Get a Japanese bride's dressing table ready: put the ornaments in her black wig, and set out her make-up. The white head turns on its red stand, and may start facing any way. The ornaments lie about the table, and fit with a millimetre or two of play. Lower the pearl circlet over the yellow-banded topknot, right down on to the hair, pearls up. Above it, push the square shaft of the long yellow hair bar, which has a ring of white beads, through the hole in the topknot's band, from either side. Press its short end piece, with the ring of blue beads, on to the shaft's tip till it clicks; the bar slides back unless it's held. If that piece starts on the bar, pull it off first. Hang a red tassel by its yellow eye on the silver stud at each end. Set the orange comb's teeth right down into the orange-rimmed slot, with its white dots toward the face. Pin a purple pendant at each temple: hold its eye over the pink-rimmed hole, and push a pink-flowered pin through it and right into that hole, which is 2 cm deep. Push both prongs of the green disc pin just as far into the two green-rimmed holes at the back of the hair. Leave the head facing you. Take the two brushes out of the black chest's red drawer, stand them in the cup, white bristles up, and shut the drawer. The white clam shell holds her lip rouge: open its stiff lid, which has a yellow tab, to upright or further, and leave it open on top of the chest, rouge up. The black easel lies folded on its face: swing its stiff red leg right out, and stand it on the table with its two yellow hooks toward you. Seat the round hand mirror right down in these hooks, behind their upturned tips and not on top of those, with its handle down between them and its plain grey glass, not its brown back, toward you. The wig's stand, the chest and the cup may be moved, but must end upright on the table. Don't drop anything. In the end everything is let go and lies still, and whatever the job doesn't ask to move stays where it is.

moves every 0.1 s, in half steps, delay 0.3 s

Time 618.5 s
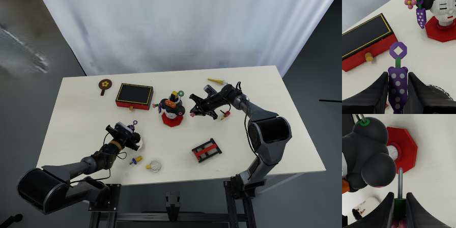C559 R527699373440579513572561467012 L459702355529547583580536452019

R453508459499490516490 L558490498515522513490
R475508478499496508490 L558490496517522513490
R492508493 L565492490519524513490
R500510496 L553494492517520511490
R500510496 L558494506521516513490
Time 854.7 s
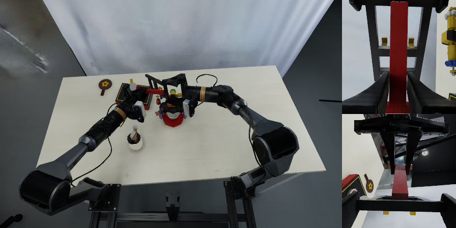C559 R497653371405519524487404523088 L478657375557511581514596477018

R518506529504512496490 L504494468
R518506531504514496490 L506496468
R520508533504514494490 L508494466
R520508533504514494490 L508494464
R522508536504516494490 L508494466
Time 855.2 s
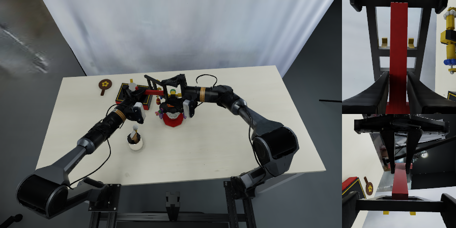C559 R497652370404518522487404523088 L477656373556512582514596477018

R522508536502516494490 L508494466
R522508536502516494490 L510494467
R522508536502516494490 L510496473
R522508536504516494490 L510496477
R522508536504516494490 L509498479
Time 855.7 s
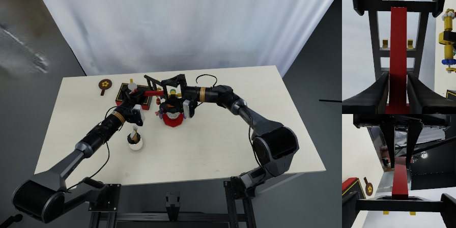C559 R497652369404518522487404523088 L476655370556512582514596477018

R522508536504516494490 L509498479
R522508536504516494490 L511498479
R522508536504516494490 L511498479
R522508536504516494490 L511498479
R522508536504516494490 L509498479
R522508538502516494490 L511498487502506498490
R522508536502516494490 L510500495502506498490
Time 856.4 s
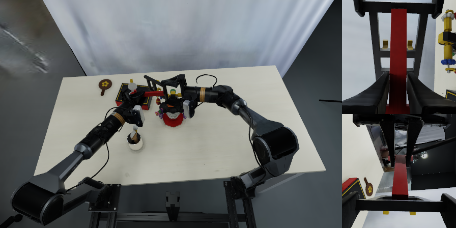C559 R497652369404518521487404523088 L476655370556512582514596477018

R522508536502516494490 L514502505502508498490
R522508536502516494490 L515502513502510496490
R520508533502514496490 L517502517502510496504
R516506529502512496490 L515502517504510498500
R511504521502510498490 L511500513504508498514
R507504517502506498490 L508500507
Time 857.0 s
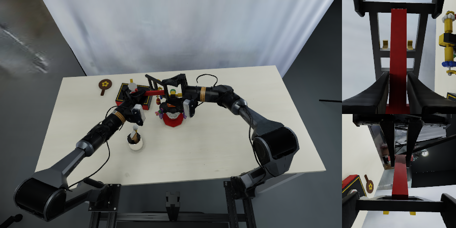C559 R498653371405519524487404523088 L478656372559511580514596477018

R502500506 L504498498502504500505
R480490471498488506490 L498504496
R473482458497482508490 L489506485
R476484464500484506490 L482504477
R484486473500488506490 L480504471
